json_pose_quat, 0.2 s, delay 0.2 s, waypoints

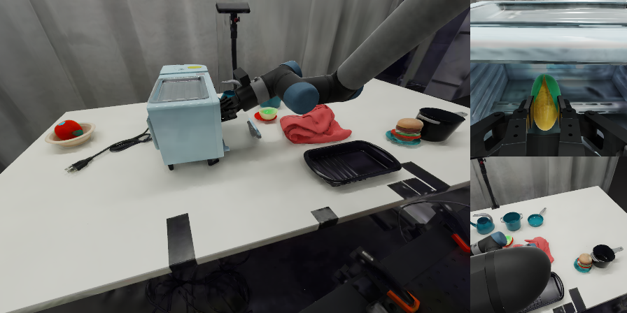R 697 248 115, 19 90 -38, 98 -20 0, 26. Camera 149 391 379, 74 -31 -60, -40 -91 -3
{"arm": {"position": [0.697, 0.248, 0.115], "rotation": [0.349, -0.645, -0.525, -0.432], "gripper": 0.026}}

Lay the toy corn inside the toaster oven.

{"arm": {"position": [0.704, 0.283, 0.105], "rotation": [0.352, -0.644, -0.524, -0.433], "gripper": 0.001}}
